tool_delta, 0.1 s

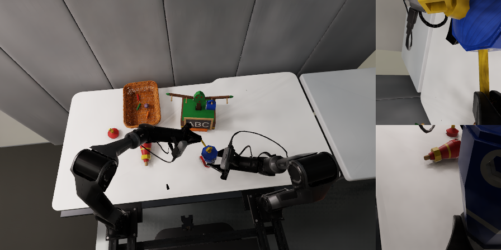R 88 846 280, -85 44 27, 30 -1 95, 43. L 34 778 346, 92 40 6, -37 89 -27, 6. Camera 982, -1 88 47, 100 1 0

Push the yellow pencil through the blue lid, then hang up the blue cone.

R500500500500500500487 L507499503501500501494
